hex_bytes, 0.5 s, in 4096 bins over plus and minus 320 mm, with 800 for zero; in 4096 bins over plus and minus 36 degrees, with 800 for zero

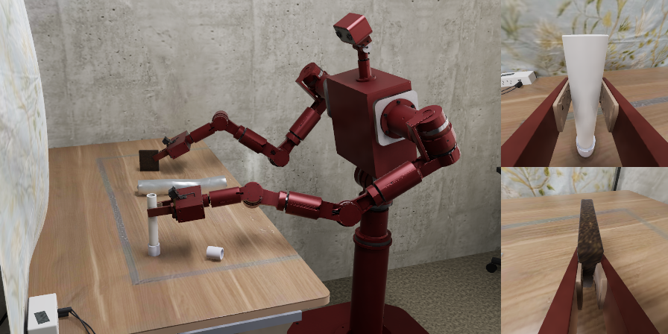R -364 751 2173, -88 47 -3, -3 -1 100, 7. L -271 673 1497, -98 14 -12, -12 1 99, 27. Base. Camera 809, 0 34 94, 100 0 0

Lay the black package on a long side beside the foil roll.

83F8017E380B7FA80CFFF8808097F57FB8007F1FFF800800800
